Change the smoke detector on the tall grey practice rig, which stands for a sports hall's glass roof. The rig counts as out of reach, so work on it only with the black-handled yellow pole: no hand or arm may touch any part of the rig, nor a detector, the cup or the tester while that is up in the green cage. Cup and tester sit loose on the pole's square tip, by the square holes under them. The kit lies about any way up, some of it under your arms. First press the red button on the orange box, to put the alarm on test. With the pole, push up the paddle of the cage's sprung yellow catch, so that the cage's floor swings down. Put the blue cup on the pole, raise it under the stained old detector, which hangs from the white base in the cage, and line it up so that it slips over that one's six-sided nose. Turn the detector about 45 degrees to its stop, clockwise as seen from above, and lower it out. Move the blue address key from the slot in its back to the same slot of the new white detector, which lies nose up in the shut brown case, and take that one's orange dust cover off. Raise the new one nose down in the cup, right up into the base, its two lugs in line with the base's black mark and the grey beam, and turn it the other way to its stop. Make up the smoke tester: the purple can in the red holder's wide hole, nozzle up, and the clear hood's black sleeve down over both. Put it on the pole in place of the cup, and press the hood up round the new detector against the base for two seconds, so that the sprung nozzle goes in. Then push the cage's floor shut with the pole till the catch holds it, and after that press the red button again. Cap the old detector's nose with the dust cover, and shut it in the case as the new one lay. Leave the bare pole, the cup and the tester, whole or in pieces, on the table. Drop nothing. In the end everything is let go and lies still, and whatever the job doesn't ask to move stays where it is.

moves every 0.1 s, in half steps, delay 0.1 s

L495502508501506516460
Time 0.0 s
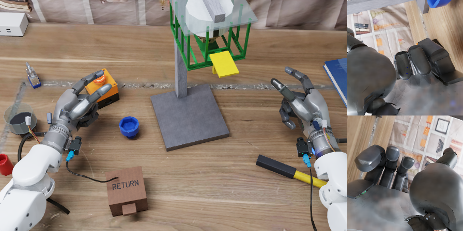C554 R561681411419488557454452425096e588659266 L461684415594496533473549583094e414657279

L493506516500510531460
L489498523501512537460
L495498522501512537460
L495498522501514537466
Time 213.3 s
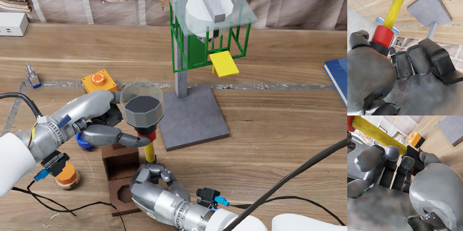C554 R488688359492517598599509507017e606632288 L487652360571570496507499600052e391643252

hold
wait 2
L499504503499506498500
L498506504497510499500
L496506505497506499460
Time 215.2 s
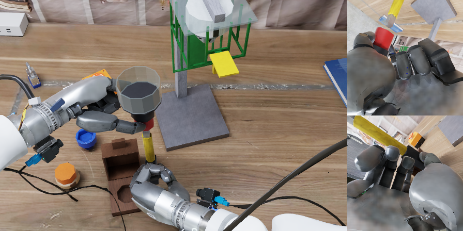C554 R488688359492517598599509507017e606632288 L486644361572569492511500599031e389642256

R541510543500508500490 L503492498
R540510539502508499490 L502492499
R536508536502506499490 L480514494500496500490
R535510537500506500490 L459534490500490500490
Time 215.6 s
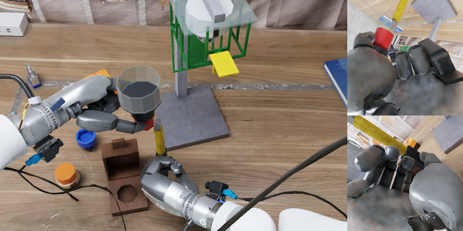C554 R494690365496517598600509503017e607631288 L486644361572569493510500599031e389642255

R540512541500508500490 L452546487500488500490
R532506532 L449548487500488500490
R521504522500504500490 L447548486498486501490
R518504517 L449546489497486499490
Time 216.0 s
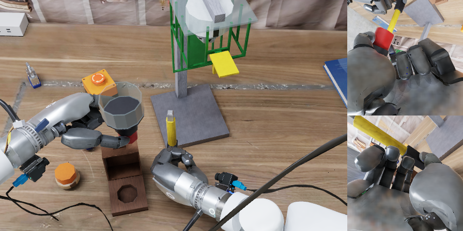C554 R500692371499517598600509499017e608631287 L477652358572570499503499600031e390642244

R516502518 L449544489499488498490
R519504519502504499490 L446548489500486500490
R519502519 L448548488498486501490
R516504518 L449548487497488499490
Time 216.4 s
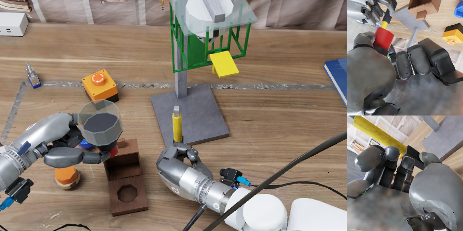C554 R503693374501517599600509497017e608630287 L467661356572570505493499600031e392641234

R516504518500502500490 L447548486500488500490
R519504519 L448548488498488501490
R518502517500504500490 L449548487497488499490
R519502519 L446548489500486500490
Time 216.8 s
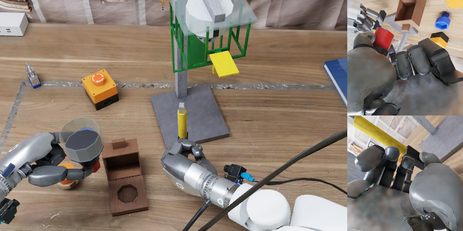C554 R506694377502517598599509496017e608630287 L457671353571570511485500599031e395640226

R518502517 L449548487500486500490
R518504517502504499490 L449548487500488500490
R519504519 L447548486498488501490
R515504517 L448546488497486499490
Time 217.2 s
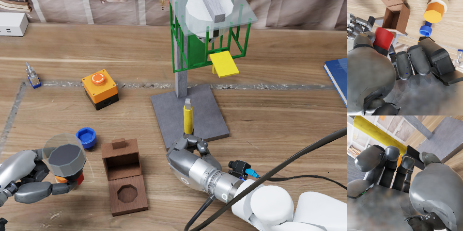C554 R509694381505517598599509494017e609630287 L447680351569570517477499597031e397640221

R515504517500502500490 L449546487499486498490
R516504518500504500490 L448550485500488500490
R516502518 L451550486498488501490
R517502520500504500490 L463536490498490501490
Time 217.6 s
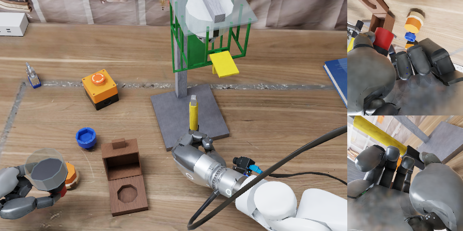C554 R512695384506517598599509492017e608630288 L437689349567570523468499595031e400641218

R521504522 L476524491500494500490
R523504526501504502490 L479520492500496500490
R523504526 L477522493499494498490
R514504515 L478522495499494498490
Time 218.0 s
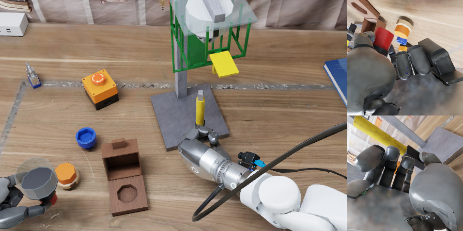C554 R516696388509517598599510490017e608630288 L431694347566570526464500593031e401641217

R506502506 L480522494500494500490
L479520496500494500490
L479518496502494499490
L479518496502494499490
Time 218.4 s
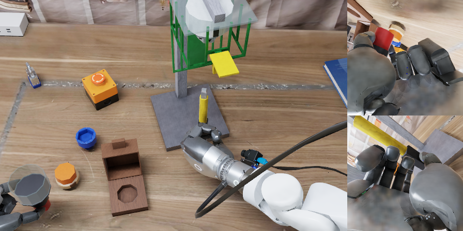C554 R517697389509517598599510489017e608630288 L427699346565571528460500592031e402642217

L480520494
L478520495500494500490
L477520498500494500490
L481520495500494500490
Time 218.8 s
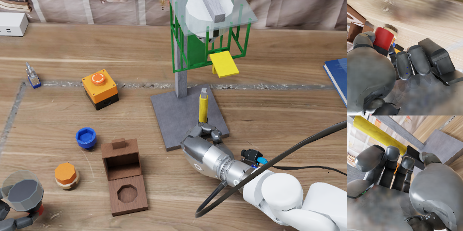C554 R517696389509517598599510489017e608630288 L423702345564570531457500590031e403643217

L481520495
L489512497
L490512499500496500490
L490510499
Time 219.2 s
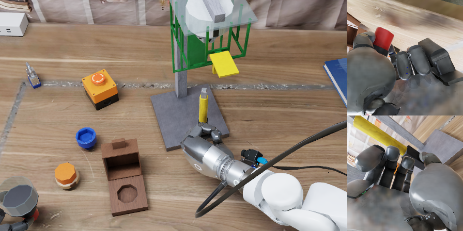C554 R517696389509517598599510489017e608630288 L419706344563571532454500589031e403644218

L490514499
L494508501
L498508501
L500510500
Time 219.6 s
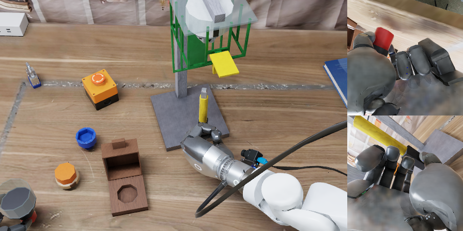C554 R517696389509517598599510489017e608630288 L417709344562571533453500588031e404645219

L500514500502498499490
L501512502
L501508502
hold
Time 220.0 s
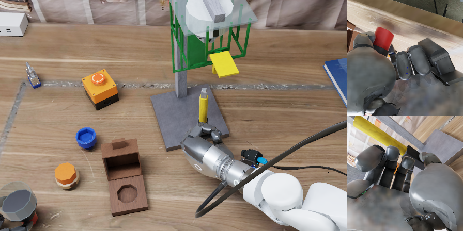C554 R517696389509517598599510489017e608630288 L417711344562571534452500588031e404646220

hold
hold
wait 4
L500506500
L500512500497502499490
